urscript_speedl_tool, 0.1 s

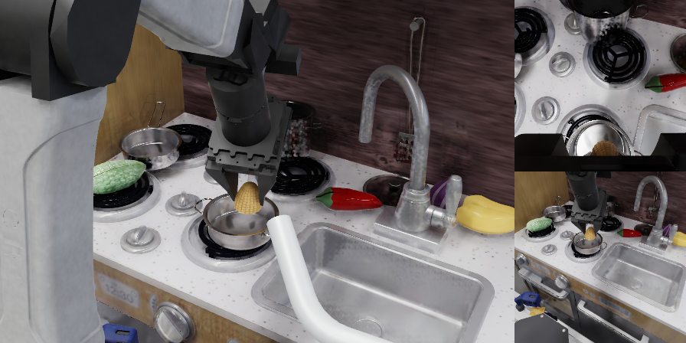R -12 444 651, 11 87 47, 97 1 -25, 31. Camera 584, 0 53 85, 100 0 0

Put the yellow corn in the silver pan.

speedl(in_tool([-0.006, -0.007, 0.023, 0.00, 0.00, 0.00]), a=5)
rq_move(255)
